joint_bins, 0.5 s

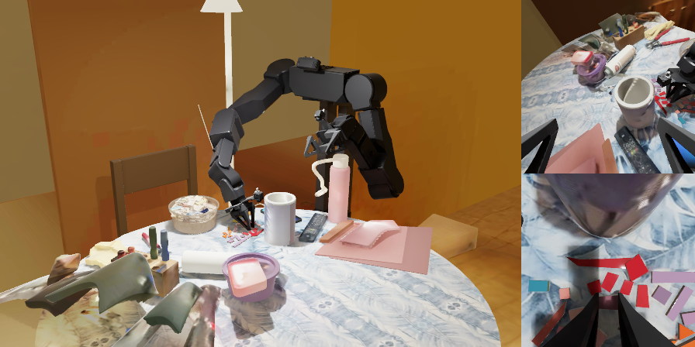R joints -66 -1 90 -33 -43 57 24, 506 76 17, -9 47 -88, 99 16 -1, 19. L joints 5 -19 4 143 11 -6 -80, 356 243 284, 92 0 -39, -13 -94 -31, 99. Camera 1701 1209 811, -70 -63 -34, -67 74 0

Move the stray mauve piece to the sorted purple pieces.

129 129 128 127 129 127 128 32 128 128 128 128 128 128 128 253
